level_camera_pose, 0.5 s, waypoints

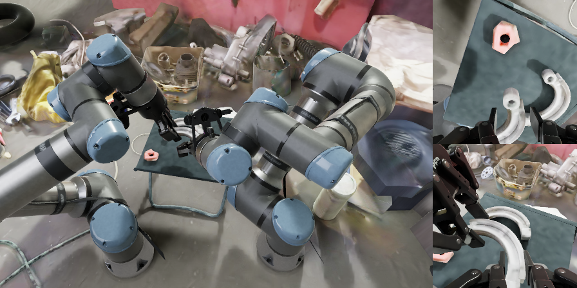R -40 642 526, -24 66 72, 95 0 31, 25. L -105 643 558, 36 93 10, -28 0 96, 45. Camera 971, 1 78 63, 100 -2 0
R490661381476566572595500531025 L474661390536593510472500596045

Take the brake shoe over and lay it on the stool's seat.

R490665382476566572595500532000 L474661390536593510472500596046
